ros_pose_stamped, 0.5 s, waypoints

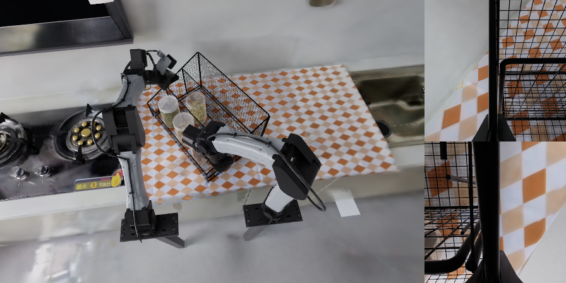R 182 -59 100, 11 -18 -98, -85 -53 0, 5. L 589 92 150, 45 -71 -54, -84 -54 1, 5. Camera -152 -7 891, 48 -3 -88, -11 -99 -2
right_pose: {position: {x: 0.1825, y: -0.0593, z: 0.0999}, orientation: {x: 0.871, y: -0.480, z: 0.094, w: 0.053}}
right_gripper: {position: 0.0048}
left_pose: {position: {x: 0.5888, y: 0.0919, z: 0.1499}, orientation: {x: 0.772, y: -0.416, z: 0.420, w: 0.234}}
left_gripper: {position: 0.0046}

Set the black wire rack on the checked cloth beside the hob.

right_pose: {position: {x: 0.1861, y: -0.0722, z: 0.1507}, orientation: {x: 0.873, y: -0.472, z: 0.110, w: 0.063}}
right_gripper: {position: 0.0000}
left_pose: {position: {x: 0.5888, y: 0.0900, z: 0.2375}, orientation: {x: 0.735, y: -0.425, z: 0.475, w: 0.232}}
left_gripper: {position: 0.0000}
